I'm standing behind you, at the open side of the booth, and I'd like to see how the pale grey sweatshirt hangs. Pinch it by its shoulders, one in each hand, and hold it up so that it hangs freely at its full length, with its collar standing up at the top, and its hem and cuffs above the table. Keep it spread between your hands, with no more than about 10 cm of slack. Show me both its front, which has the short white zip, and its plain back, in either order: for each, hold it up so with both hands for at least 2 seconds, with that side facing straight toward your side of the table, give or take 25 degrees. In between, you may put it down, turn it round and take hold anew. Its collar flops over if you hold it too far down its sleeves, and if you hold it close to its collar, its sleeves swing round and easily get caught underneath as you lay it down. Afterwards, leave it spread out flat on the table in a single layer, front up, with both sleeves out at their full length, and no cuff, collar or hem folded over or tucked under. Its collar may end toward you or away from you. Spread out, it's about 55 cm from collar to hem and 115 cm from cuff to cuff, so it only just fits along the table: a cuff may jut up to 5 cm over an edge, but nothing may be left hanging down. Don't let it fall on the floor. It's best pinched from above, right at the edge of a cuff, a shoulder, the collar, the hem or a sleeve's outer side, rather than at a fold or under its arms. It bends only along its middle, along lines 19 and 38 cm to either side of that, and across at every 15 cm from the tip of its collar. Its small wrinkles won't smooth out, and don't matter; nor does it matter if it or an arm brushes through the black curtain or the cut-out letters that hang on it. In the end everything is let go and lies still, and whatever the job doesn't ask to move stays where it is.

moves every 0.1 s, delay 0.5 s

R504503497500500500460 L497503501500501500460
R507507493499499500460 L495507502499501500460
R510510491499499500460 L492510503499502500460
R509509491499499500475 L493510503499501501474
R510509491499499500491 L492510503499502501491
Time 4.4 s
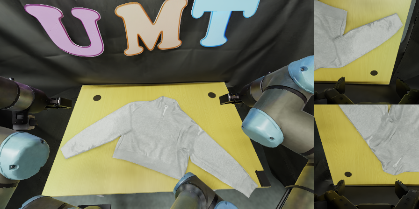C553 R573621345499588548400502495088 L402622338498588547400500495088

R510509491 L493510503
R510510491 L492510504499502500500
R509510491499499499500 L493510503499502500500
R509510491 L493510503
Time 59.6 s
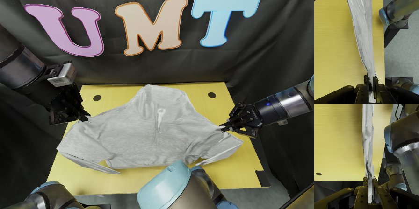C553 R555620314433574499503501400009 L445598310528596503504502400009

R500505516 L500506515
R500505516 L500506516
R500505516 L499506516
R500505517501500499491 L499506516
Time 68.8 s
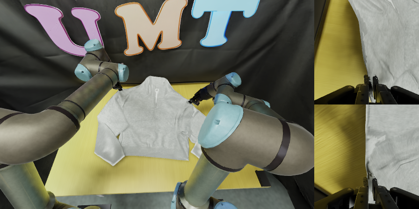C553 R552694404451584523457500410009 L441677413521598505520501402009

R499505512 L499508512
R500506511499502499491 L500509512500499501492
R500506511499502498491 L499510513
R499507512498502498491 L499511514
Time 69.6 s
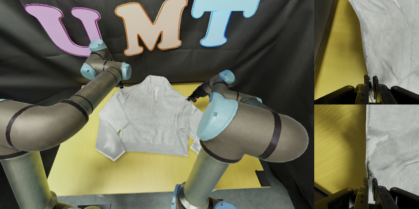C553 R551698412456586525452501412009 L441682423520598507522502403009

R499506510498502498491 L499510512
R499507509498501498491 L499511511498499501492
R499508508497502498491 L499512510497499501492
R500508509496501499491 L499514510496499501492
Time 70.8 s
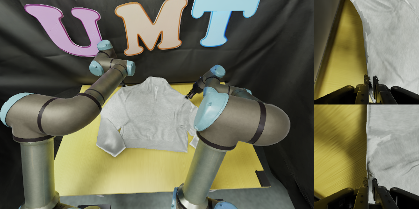C553 R551706423465592520446497416009 L440693437516599502525498403009

R495508514500496496491 L492510492501493502492
R494506514500496497491 L492506490501493501492
R494503513500495498491 L492503487501493501492
R493501513500494499491 L492500484501493500492
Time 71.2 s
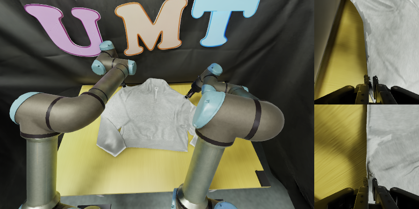C553 R550709426467593516446495416009 L440697439515599500528495404009

R493501512501493500491 L492500484501492501492
R493501512501493500491 L493500484501492500492
R493501512501493500491 L493500485501493501492
R495501508500496499491 L495500490501496500492
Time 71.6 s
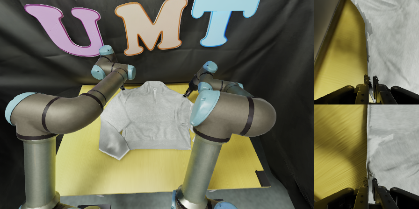C553 R549711431471595514450497413009 L437701436513599502536497407009

R495502507500496499491 L496500489500496500492
R495501507500496499491 L496500488500495500492
R493501509500494500491 L495501483500493500492
R492501509500494500491 L495501484501493501492
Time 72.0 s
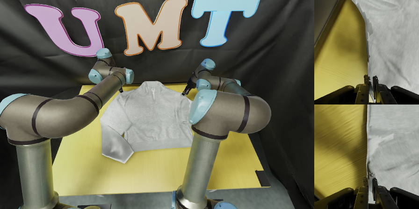C553 R546711435470595512457498410009 L435701431512599504545498411009

R492502509500493500491 L495501483500493501492
R492502509501493499491 L495500483500493501492
R494501508500495499491 L496500486500495500492
R494501505500496499491 L497500486501495500492
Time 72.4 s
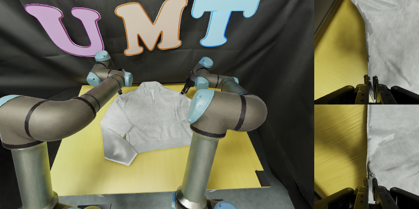C553 R544711438470595511463499407009 L433701426512599505550499413009

R494501503500496500491 L497501486500496500492
R493502502500495500491 L497501482500495500492
R493502503500495500491 L497501483500495500492
R493502503500495499491 L497500482500494500492
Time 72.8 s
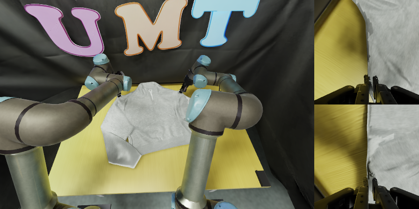C553 R542711441470595509470500405009 L432702421510599507557500418009

R493501502500495499491 L498501483500495500492
R493501502500495500491 L498501483500495500492
R494501502500496500491 L498501486500496500492
R494502502500496500491 L498500485499496501492
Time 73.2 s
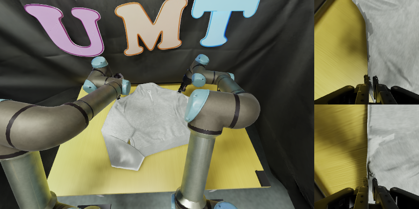C553 R540712442470595508475500403009 L431702416510599508561500421009

R493501501500496499491 L498500485499496501492
R493502500499495500491 L499501482500495500492
R493501500500495500491 L498501483500495500492
R493501500500495500491 L499501482500495500492
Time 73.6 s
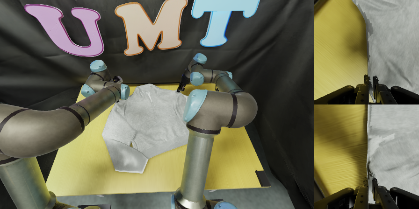C553 R537712443470595506481500402009 L430702409510599509567500425009

R493501500500496499491 L499500483500496500492
R493501500500496499491 L499501482500495500492
R494502501500496500491 L499500485500496500492
R493501501500496500491 L499500485500496500492
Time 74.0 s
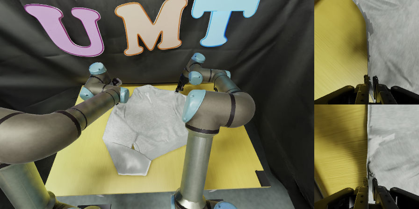C553 R535712443470595504487500401009 L430703404509599509571500429009

R493501501499496500491 L500500485500496500492
R492501500500495500491 L500500483500495501492
R492501500500495500491 L501501482500495501492
R492501500500495500491 L500500482500495501492
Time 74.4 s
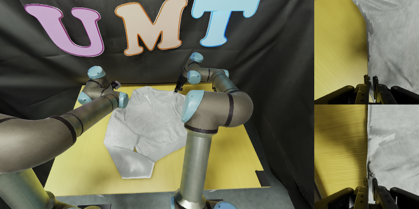C553 R533712443470595502492500400009 L430703398508599509575500433009

R492501501500495500491 L500500483500495500492
R492501501500495500491 L500500483500495500492
R493501501500496500491 L500501485500496500492
R493501500500496500491 L501501485500496500492
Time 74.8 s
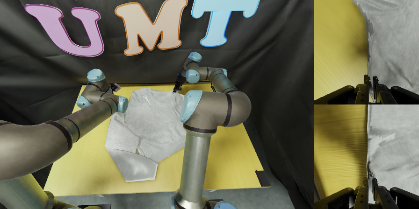C553 R531712443470595500497499400009 L430703393508599510578500437009

R493501500500496500491 L501500485500496500492
R491501499500495500491 L501500482500495500492
R491501500500495500491 L501500483500495501492
R491501499500495500491 L502500482500495501492
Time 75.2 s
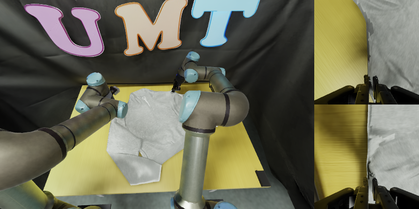C553 R527712443470595499504500400009 L431703387507599510582501442009

R492501500500495500491 L502500483500495501492
R491501499500495500491 L502500482500495500492
R492501500500496500491 L501501485500496500492
R492501499500496500491 L501500485500496500492
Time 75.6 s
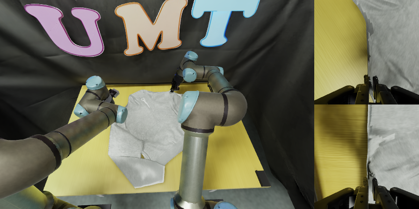C553 R525712443470595497508500400009 L431703382506599511584501446009

R492501499500496500491 L502500485500495500492
R491501499500495500491 L503500483500495500492
R491501499500495500491 L503501483500495500492
R491501499500495500491 L503501483500495501492
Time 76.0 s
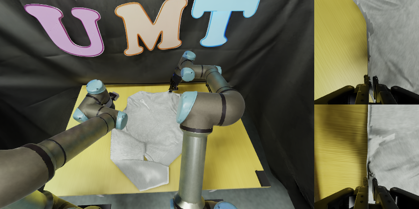C553 R522712442470595495515500401009 L432703375505599511588501452009

R491501499500495500491 L503501483500495501492
R490501499500495499491 L503500483500495501492
R491501499500495499491 L502500485500496500492
R491501499500495500491 L503500486500495500492
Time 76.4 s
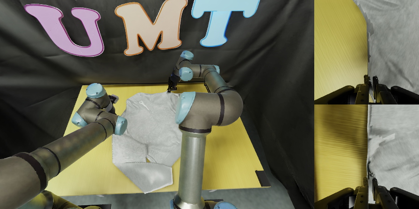C553 R519712442471595494520500402009 L433703370504599512590501457009

R491501500500495500491 L504501485500495500492
R490501500500495500491 L505501484500494500492
R489501500500495500491 L505501483500494500492
R489502499500494500491 L505501484500494500492
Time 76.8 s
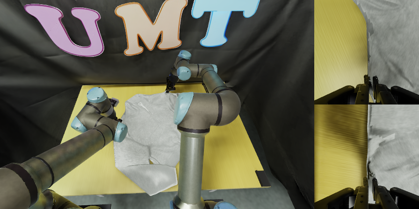C553 R516712441471595492526500403009 L435703364503599512593502463009

R489501500500494500491 L505501483500495501492
R489501499500494500491 L505501483500495501492
R491501500500496500491 L504500486500495501492
R490502500501495500491 L505501487500495500492
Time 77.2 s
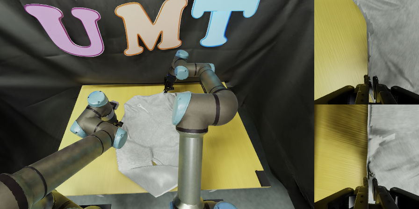C553 R513712441472596491532500405009 L436703359502599512595502469009

R489502500501495500491 L506502487499494500492
R487502499500494500491 L507503484499494500492
R487502500500494499491 L507502484499493500492
R487502500500494499491 L507502484500494500492
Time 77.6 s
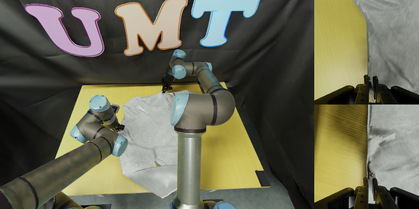C553 R509712441473596489538500408009 L438703354501599513597503475009

R487502500500494500491 L507502485500493500492
R488502499500494500491 L506502486500494500492
R488502499500494500491 L507502486500494500492
R487502498501494499491 L507502486499494500492
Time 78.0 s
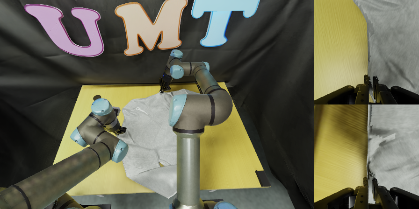C553 R505713440473596488544501410009 L441703349500599512598502483009

R487502499500494499491 L508503486499494500492
R486502499501494499491 L508503486499493501492
R486502499500493500491 L509503485500493501492
R486503498501493500491 L509503485500493501492
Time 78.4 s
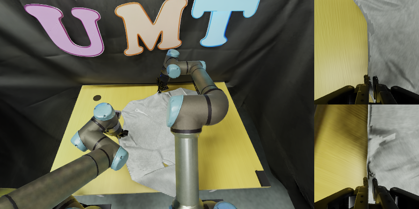C553 R502713440475596486550501414009 L444704345499599513599502490009

R489502498500495500491 L507503489500495500492
R490503498501496499491 L507503489499495500492
R490503498500495499491 L508503489499494500492
R487503497501494499491 L510503487499493501492
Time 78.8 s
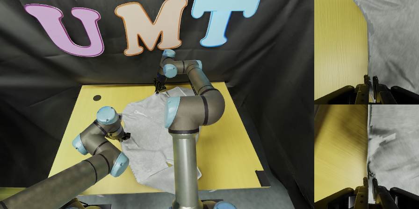C553 R497713440477596485557501418009 L447704339498599512600502498009

R487503496501494500491 L510504487499493501492
R487503496501494500491 L509504487499494501492
R487501496501494500491 L510504487500493501492
R489500498501495499491 L508503490500495501492
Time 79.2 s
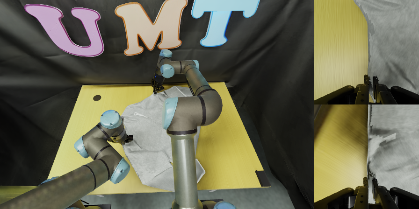C553 R493714439478596484562501421009 L450705336497599512600503505009

R490503496501495499491 L508504490499494501492
R489503496501495499491 L508505490499495500492
R488504494501494499491 L511506488499493500492
R487503495502494499491 L511506488499494500492
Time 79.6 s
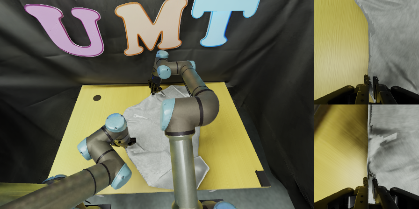C553 R489715437480597484568502427009 L454706331495599510599503514009

R488504495502494499491 L511506488499493501492
R487503494502494499491 L510507488499493501492
R490501496501496499491 L507506490499494501492
R490501495502496499491 L507506491499495500492
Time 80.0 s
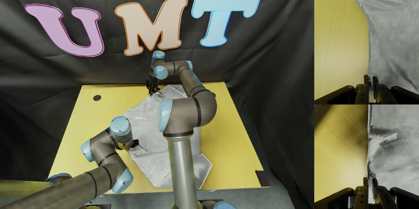C553 R485715436482597484573502432009 L458708328494599509598504521009

R490502495502496499491 L508507491498495500492
R488505493503494498491 L511509490498494500492
R488503494503494498491 L510509490498493500492
R488503494503494498491 L511509490499494500492
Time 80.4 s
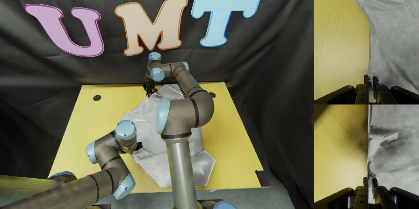C553 R481717434484598484578502437009 L462709324493599508596504529009

R489502494502495499491 L509508491499494500492
R490502495502496499491 L508508492499495500492
R493501496502497499491 L505505494499496500492
R494501497502498499491 L504506495499497500491
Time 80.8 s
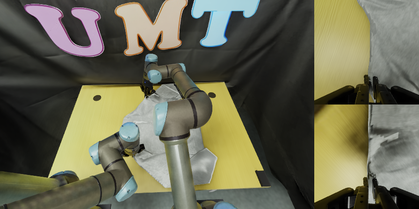C553 R477718432487598486581503442009 L466712321493600506593505536009

R495501497502498498491 L504507495499497499491
R495502497502498498491 L505508495499497499491
R495502497502497498491 L504508495
R495502497502498499491 L503507496499498499491
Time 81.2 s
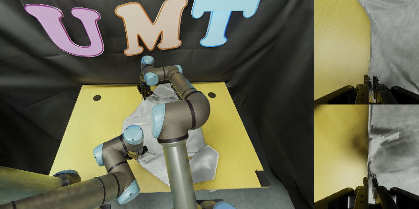C553 R474719430489599488584503447009 L469714318493600505591505542009

R495501497502498499491 L503507496
R496501498502499499491 L502506496499497499491
R497500498501498498491 L502505497
R497500499 L502505497
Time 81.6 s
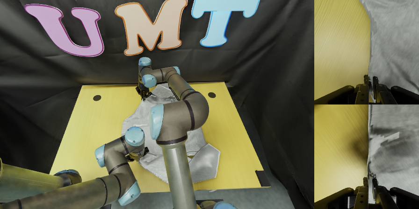C553 R472721428492599490586502449009 L471716317494600504589504545009

R497500499501498499491 L502504497499499500491
R497501499 L501504497
R498502499 L500504497499498499491
R498500499501500499491 L500504498
